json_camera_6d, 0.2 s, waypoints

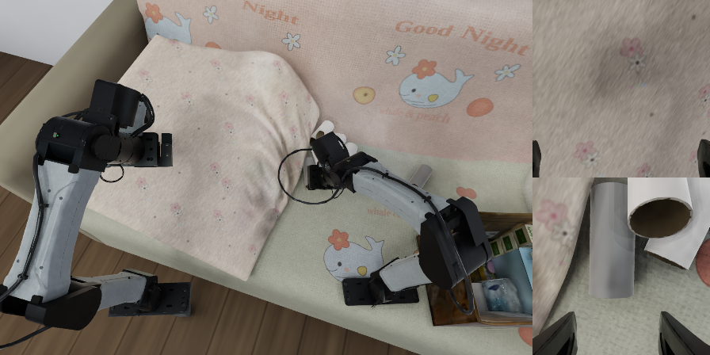R 157 5 910, -10 8 99, 99 -2 11, 52. L -264 -56 676, -4 -3 100, 100 -2 4, 98. Camera 892, 1 -46 -89
{"right": {"position": [0.157, 0.005, 0.910], "rotation": [-0.029, -0.997, 0.073, 0.994, -0.021, 0.107], "gripper": 0.052}, "left": {"position": [-0.264, -0.056, 0.676], "rotation": [-0.015, -0.999, -0.029, 0.999, -0.016, 0.038], "gripper": 0.098}}

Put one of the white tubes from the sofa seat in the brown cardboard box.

{"right": {"position": [0.151, -0.006, 0.921], "rotation": [0.006, -1.000, 0.008, 0.994, 0.007, 0.110], "gripper": 0.052}, "left": {"position": [-0.264, -0.056, 0.676], "rotation": [-0.015, -0.999, -0.029, 0.999, -0.016, 0.038], "gripper": 0.098}}
